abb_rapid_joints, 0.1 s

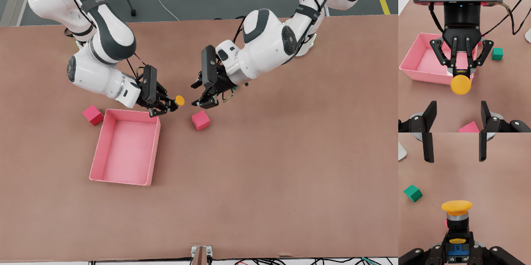R joints 26 5 9 -124 59 140 -99, 459 -89 257, -1 68 -73, 100 1 0, 29. L joints -31 8 -13 -113 -49 141 80, 457 -1 330, 1 -69 -73, -100 -2 1, 65. Camera 849 24 1054, -33 -1 -94, 2 100 -2
T_ROB_R: MoveAbsJ [25.5,5.3,9.1,-124.4,59.2,139.6,-99.2], vmax, fine, tool0;
T_ROB_R: g_MoveTo 28.5;
T_ROB_L: MoveAbsJ [-30.9,7.9,-12.8,-113.1,-48.8,141.2,79.8], vmax, fine, tool0;
T_ROB_L: g_MoveTo 64.6;

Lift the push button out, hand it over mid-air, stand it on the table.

T_ROB_R: MoveAbsJ [25.1,5.8,8.9,-123.6,60.9,138.2,-101.0], vmax, fine, tool0;
T_ROB_R: g_MoveTo 0.3;
T_ROB_L: MoveAbsJ [-31.0,9.0,-13.3,-111.9,-50.4,142.0,81.3], vmax, fine, tool0;
